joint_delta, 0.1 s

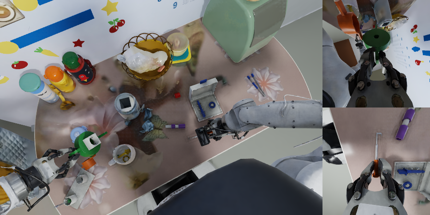R joints 20 2 -60 -127 -54 -22 24, 198 -246 39, 10 45 -89, 97 -23 -1, 11. L joints -55 -24 71 -107 -132 38 -28, 379 200 281, 13 -81 -58, 97 -3 25, 8. Camera 213 -20 914, 22 -14 -97, -54 -84 0

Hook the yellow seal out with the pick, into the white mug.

R490480488513486520481489 L500500500500500500500492
